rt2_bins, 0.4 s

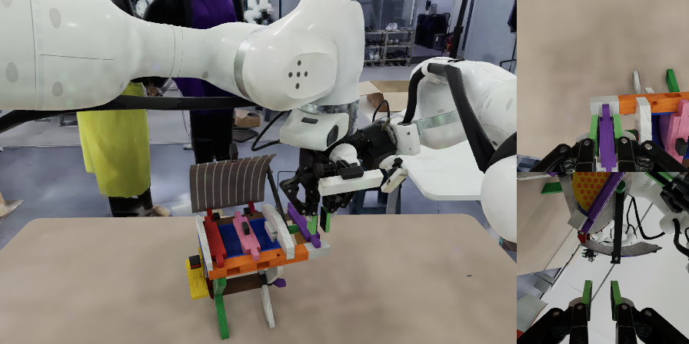R 637 -124 234, -45 88 -16, -53 -11 84, 25. L 445 -106 211, 0 0 -100, -29 96 0, 18. Camera -90 -28 567, 90 3 -44, 3 -100 -2

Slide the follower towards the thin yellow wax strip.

0 128 128 128 128 128 128 184 131 158 143 133 112 128 204
